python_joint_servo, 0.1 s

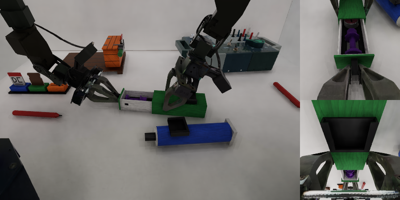R joints 34 24 36 55 21 82, 284 -16 30, 6 42 -91, -99 14 0, 57. L joints 3 43 32 -73 66 164, 304 132 26, -11 -87 -48, -99 12 0, 9. Camera -111 29 324, 80 1 -60, 0 -100 -1
right.servo_j([0.598, 0.423, 0.627, 0.952, 0.360, 1.438])
right.gripper.move(0.057)
left.servo_j([0.059, 0.755, 0.555, -1.271, 1.149, 2.862])
left.gripper.move(0.009)

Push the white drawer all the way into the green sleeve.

right.servo_j([0.605, 0.423, 0.626, 0.948, 0.362, 1.448])
right.gripper.move(0.045)
left.servo_j([0.031, 0.753, 0.558, -1.296, 1.143, 2.866])
left.gripper.move(0.000)
